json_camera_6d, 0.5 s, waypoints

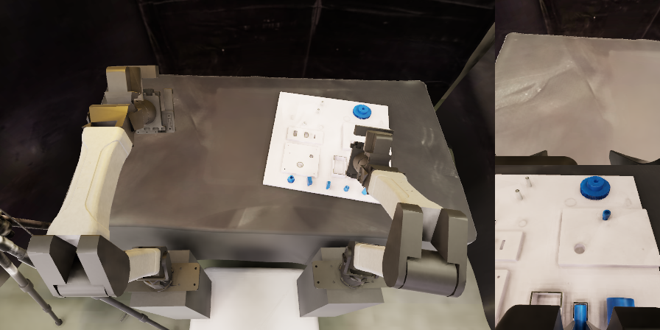R 322 14 904, 14 -24 96, 98 16 -11, 11. L -232 -101 769, 0 -27 96, 100 -2 0, 73. Camera 821, -1 -51 -86
{"right": {"position": [0.322, 0.014, 0.904], "rotation": [0.126, -0.958, -0.257, 0.982, 0.158, -0.108], "gripper": 0.011}, "left": {"position": [-0.232, -0.101, 0.769], "rotation": [-0.023, -0.962, -0.272, 1.000, -0.022, -0.005], "gripper": 0.073}}

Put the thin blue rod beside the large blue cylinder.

{"right": {"position": [0.322, 0.015, 0.900], "rotation": [0.126, -0.958, -0.256, 0.981, 0.158, -0.109], "gripper": 0.023}, "left": {"position": [-0.232, -0.101, 0.769], "rotation": [-0.023, -0.962, -0.271, 1.000, -0.022, -0.005], "gripper": 0.073}}
